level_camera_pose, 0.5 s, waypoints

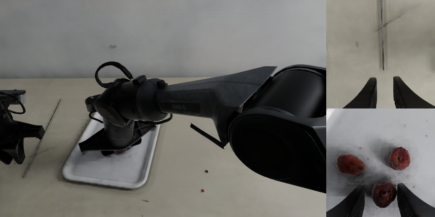R -111 433 388, -17 91 37, 90 -1 43, 37. L -320 396 328, 0 100 1, 100 0 4, 20. Camera 459, -1 63 77, 100 1 0
R472608347483591537590499543037 L420599332500600501600500504020

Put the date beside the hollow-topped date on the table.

R473610348483591538591500542026 L420599332500600500600500504020
